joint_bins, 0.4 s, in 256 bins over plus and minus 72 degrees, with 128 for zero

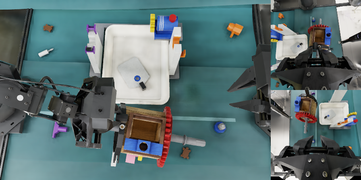R joints 10 -44 42 -6 57 11, -20 -219 254, 1 57 -82, 100 -1 0, 28. L joints -14 -11 26 16 37 -21, -68 53 221, 1 -65 -76, -100 4 -5, 17. Camera -176 0 785, 30 2 -95, 3 -100 -1

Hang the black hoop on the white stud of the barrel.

128 128 128 128 128 128 107 127 125 136 137 117 118 11
